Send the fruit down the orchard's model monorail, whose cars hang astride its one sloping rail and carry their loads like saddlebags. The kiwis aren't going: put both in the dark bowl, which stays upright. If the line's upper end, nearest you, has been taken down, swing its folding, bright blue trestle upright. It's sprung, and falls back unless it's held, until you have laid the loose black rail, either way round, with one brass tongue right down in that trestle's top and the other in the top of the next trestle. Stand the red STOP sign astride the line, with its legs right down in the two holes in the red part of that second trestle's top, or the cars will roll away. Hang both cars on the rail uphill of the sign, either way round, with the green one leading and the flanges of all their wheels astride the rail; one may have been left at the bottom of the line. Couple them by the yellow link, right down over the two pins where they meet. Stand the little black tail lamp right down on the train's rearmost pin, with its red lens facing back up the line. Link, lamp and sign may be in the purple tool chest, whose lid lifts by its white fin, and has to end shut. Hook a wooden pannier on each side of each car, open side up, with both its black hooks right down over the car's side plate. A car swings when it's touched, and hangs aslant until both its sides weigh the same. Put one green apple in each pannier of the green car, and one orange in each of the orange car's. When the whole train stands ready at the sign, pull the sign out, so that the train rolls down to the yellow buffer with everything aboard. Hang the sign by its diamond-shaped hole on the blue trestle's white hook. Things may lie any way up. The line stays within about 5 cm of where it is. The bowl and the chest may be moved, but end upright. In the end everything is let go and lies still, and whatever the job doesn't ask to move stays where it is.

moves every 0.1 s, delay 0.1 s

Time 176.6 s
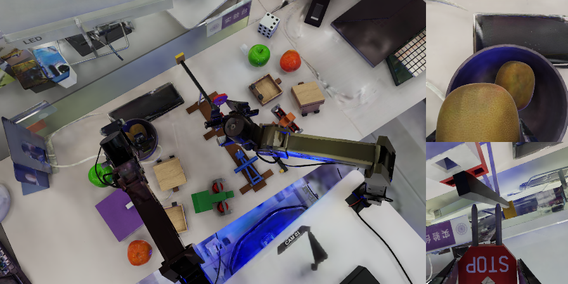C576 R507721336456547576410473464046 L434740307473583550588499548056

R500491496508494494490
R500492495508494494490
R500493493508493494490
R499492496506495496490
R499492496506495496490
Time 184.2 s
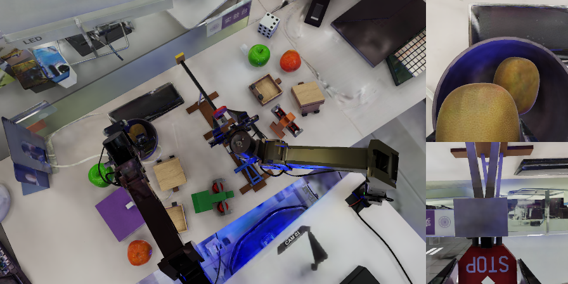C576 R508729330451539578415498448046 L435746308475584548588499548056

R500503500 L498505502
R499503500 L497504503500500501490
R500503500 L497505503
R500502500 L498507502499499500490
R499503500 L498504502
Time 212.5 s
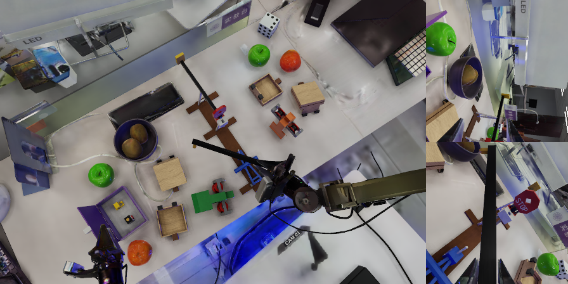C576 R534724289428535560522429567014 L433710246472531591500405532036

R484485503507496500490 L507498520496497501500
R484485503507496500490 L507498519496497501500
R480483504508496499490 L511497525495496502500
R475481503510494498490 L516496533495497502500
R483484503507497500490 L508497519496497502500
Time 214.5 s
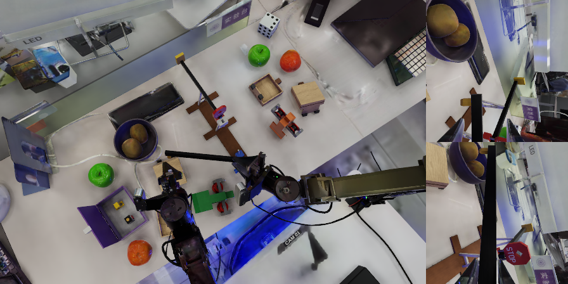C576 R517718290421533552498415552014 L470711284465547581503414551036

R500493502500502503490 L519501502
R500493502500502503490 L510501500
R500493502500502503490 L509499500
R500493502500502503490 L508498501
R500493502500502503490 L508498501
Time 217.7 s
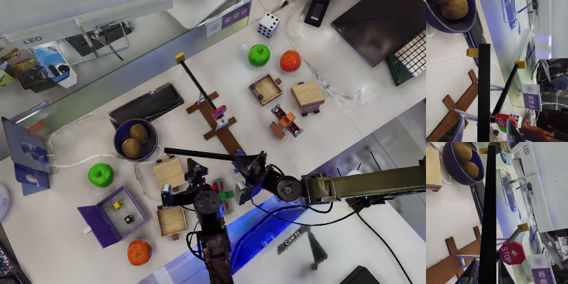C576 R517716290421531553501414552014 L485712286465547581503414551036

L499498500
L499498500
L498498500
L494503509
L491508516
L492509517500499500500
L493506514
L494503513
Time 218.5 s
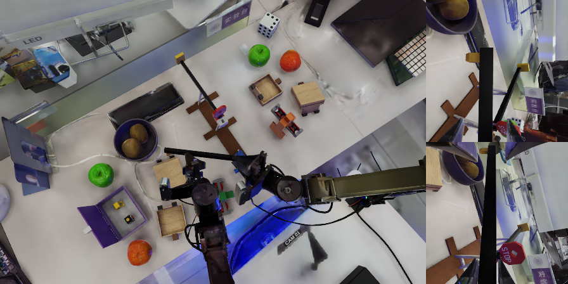C576 R517716290421531553501414552014 L483715291464548580502415552036

L495503511
L496503509500500500500
L496501507
L496501507
L496502507
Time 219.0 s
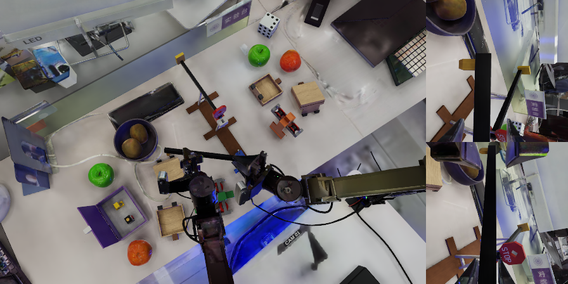C576 R517716290421531553501414552014 L481717295464548580502415552036

L497502507
L497501506
L498499504
L498498502
L498498502500501501464
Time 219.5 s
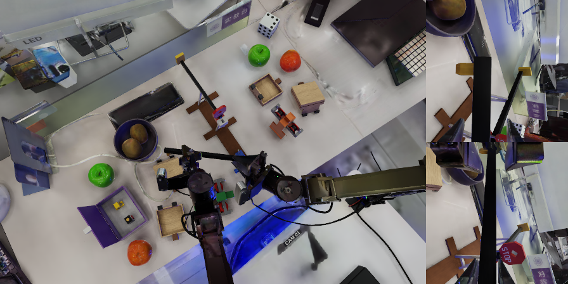C576 R517716290421531553501414552014 L480719297464548580502415552036

L499499502500501501464
L499499501500500501478
L499499501500500501488
L499499501500500501487
L499499501500500501487
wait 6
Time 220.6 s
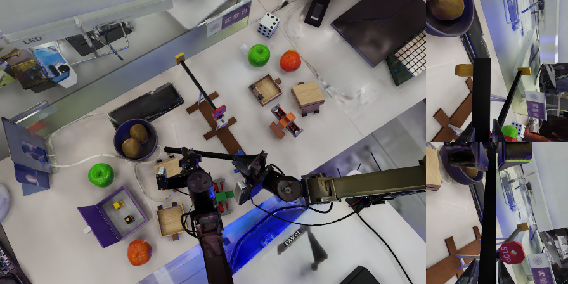C576 R517716291421531554502414552014 L480718298464548580502415552014

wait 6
R500500500500500500515
R500500500500500500515
R500500500500500500512
L502499500
R500502500 L502499501
R500502500 L502499501
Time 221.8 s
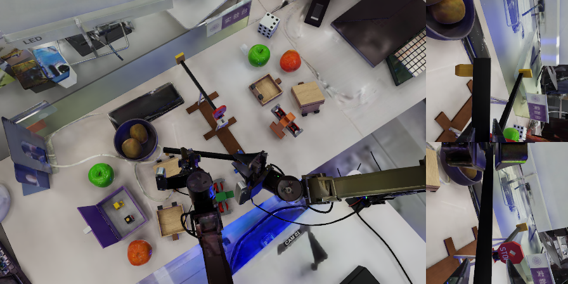C576 R517716291421530554502414551027 L479719297463548579503415553014

L502499501
L502499501
L502499500
R511498492 L502499500
R523493485
R529493484498503499500 L503499500504505497490
R529496488496506498500 L504499500506510496490
R521507496491510497500 L505498501509515495490
R513515504487514496500 L507496501510518495490
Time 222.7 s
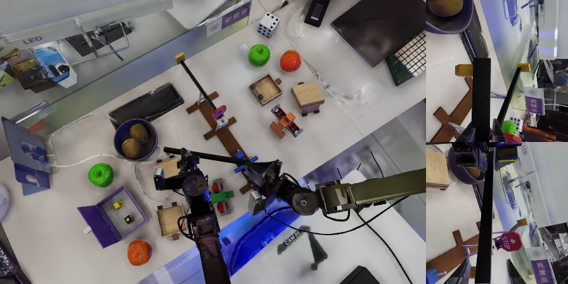C576 R526712284422533554503416555027 L480719297471546584503413549014

R506518509485516496500 L508496501511519495490
R504520510484517496500 L509495501511519495490
R503520511484517497500 L510496501511519495490
R503520512484517497500 L509498501511519495490
R503520511484517497500 L509500500510520494490
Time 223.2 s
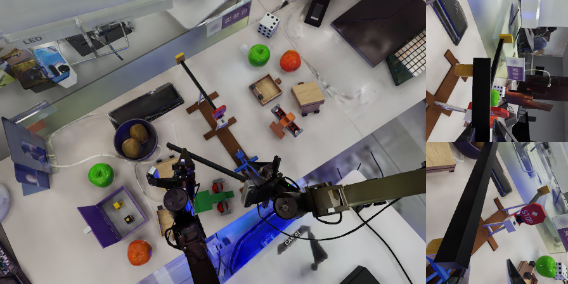C576 R527719286437550560513431571027 L481718298498532595505406532014

R503520509484516497500 L509499500510520494490
R503521509484516496500 L510499499510519494490
R504520509484516496500 L510499498510519494490
R504520509484516496507 L510499498510519494490
R504520509484516496507 L509498498510519493490
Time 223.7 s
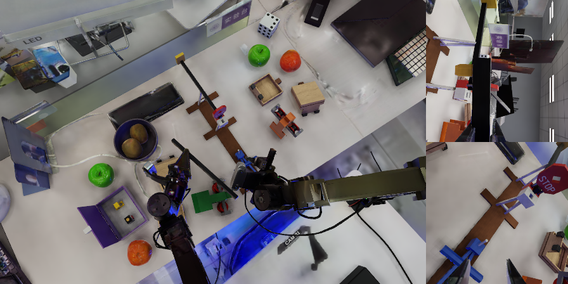C576 R526727290454567559530449581029 L483719298527516595503401516014

R504520509484516496506 L508497498510517494490
R504520508484516496500 L507497497509515495490
R504519508484516496500 L505497498505510497490
R504519508484516495500 L503497499501505499490
R504519507484515495506 L502498499
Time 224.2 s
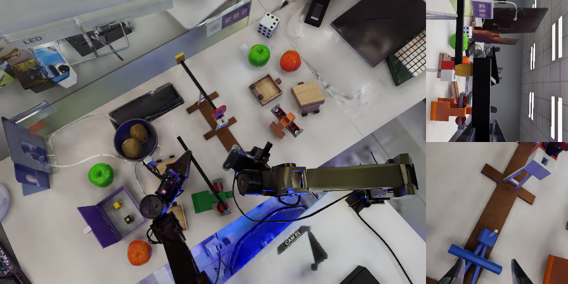C576 R526735294470582549548469582036 L485718297546502589498400503014

R505519507484515495506 L502502499
R505519507484515495506 L502501499
R505519507484516495500 L502501499
R505519506484516495500 L502501499
R505517506485515495500 L502501499
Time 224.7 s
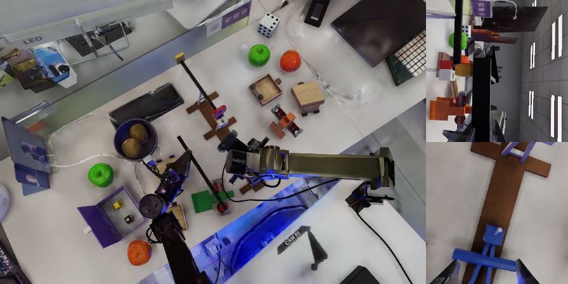C576 R525743297484594531566487574044 L485718297547502588498400503014

R505511503490510496500 L502501499
R505510502491508497500
R505510502491508497500
R505510503491508496500
R506509504493507496500
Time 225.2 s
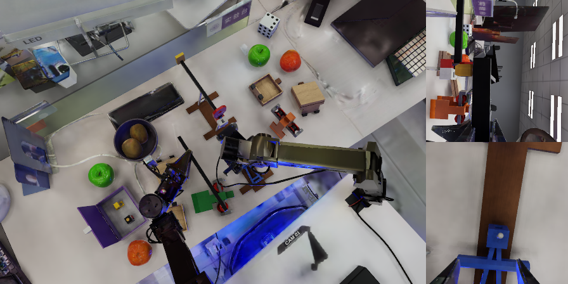C576 R524748299490598517576497564044 L486718297547502588497400504014

R505508503493507496500
R505508502493507496500
R505509502493507496500
R506506501495505497500
R506504500497503497500
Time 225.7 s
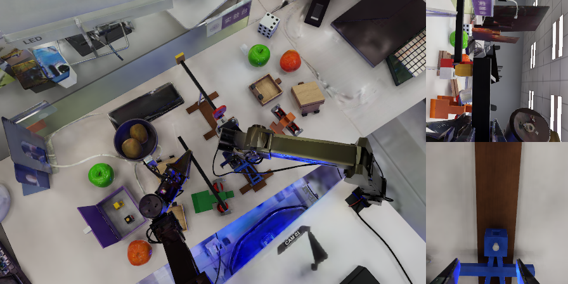C576 R524751300493599508582501557044 L486718297547503588497400504014

R506502500499501498500
R505501500
R505501500
R505500500
R504500500
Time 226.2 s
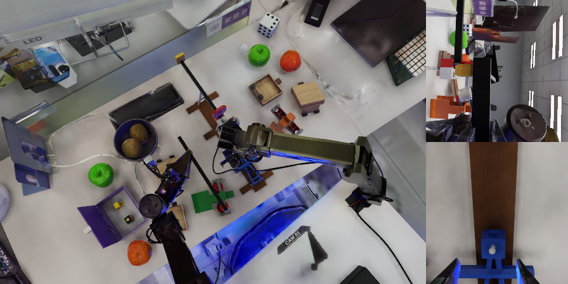C576 R525752300494600507583501555044 L486718297547503588497400504014

R504500500
R504500500
R504500500
R504500500
R504500500
R504500500
R504500500
R504500500
R503500501
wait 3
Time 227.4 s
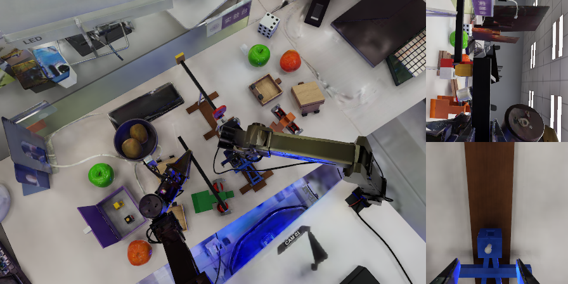C576 R526752300495600507584500555044 L486718297547503588497400504014

hold
R500508500
R499515501
R497518501
R496516502
R498515502
R498513501
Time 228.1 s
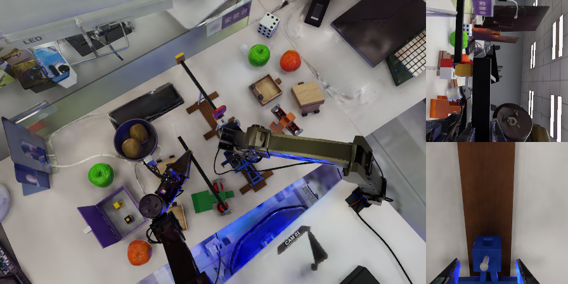C576 R526757301495600507584500555044 L486718297547503588497400504014

R497512501
R498509501
R498509501
R498510501
R498511501
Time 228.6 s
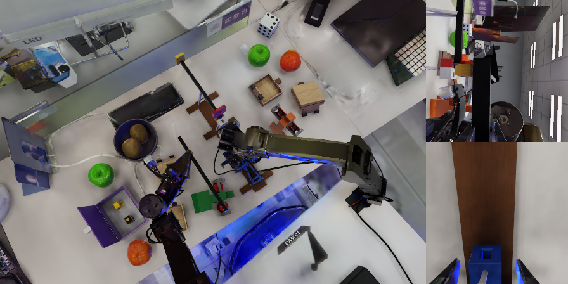C576 R525760301495600507584501554044 L486718297547503588497400504014

R499509500
R499506500
R499504500
R498503500500500499495
R499503500500500499495
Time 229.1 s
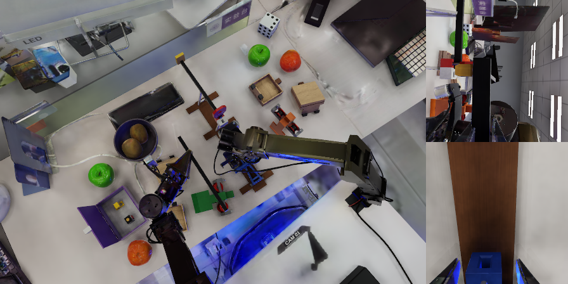C576 R525762301495600507584500554043 L486718297547503588497400504014

R500502500500500499490
R500502500500500500490
R500501500500500500490
R500501500500500500490
R500501500500500500490
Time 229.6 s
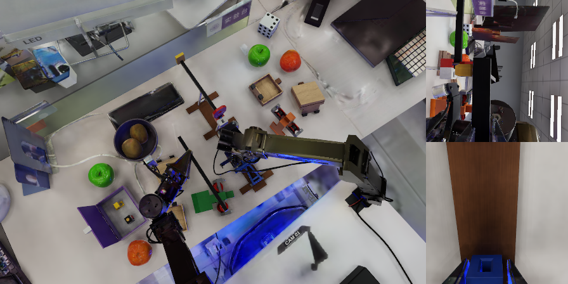C576 R525763301496600507584500554027 L486718297547503588497400504014

R500501500500500500490
R500501500500500500490
R500501500500500500495
R500501500500500500495
R500501500500500500495
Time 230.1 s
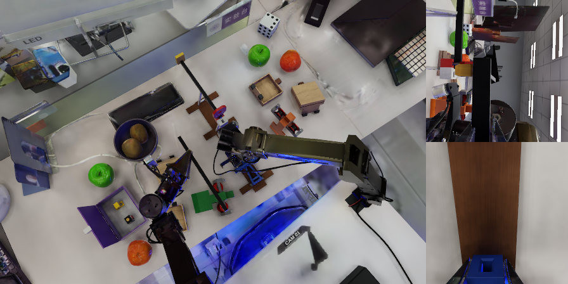C576 R525763301495600506584500554024 L486718297547503588497400504014

R500501500500500500505
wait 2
R501491499504500503500
R502481497509500506500
R505473494512500507500
R506470492513500508500
R508472489513501508500
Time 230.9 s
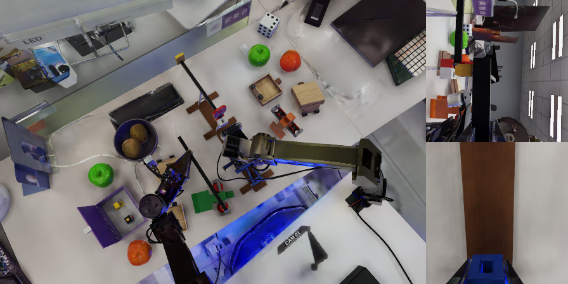C576 R526757300488598518583500555024 L486718297547503588497400504014

R509474487512501509500
R510477484512500509500
R511479482512500508500
R513481480512501508500
R514483479512501508500
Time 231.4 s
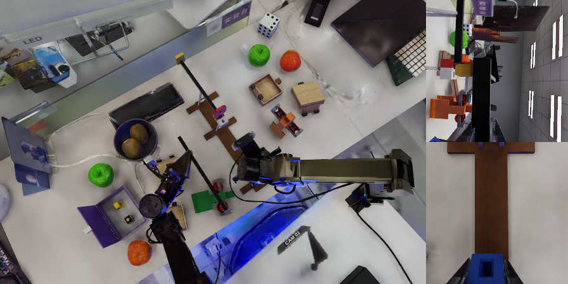C576 R530746294474588539583500555024 L486718297547503588497400504014

R515487477511501508500
R515490477511500508500
R510495484506500505500
R509498486505500504500
R509499485506500504500
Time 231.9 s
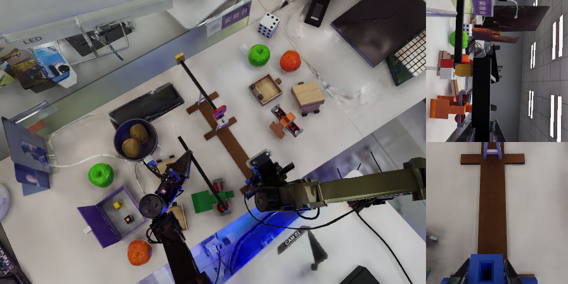C576 R535740286464576554583500555024 L486718297547503588497400504014

R510499483506500504500
R507500488503500502500
R506502489502500502500
R506502490502500502500
R506502490502500502500
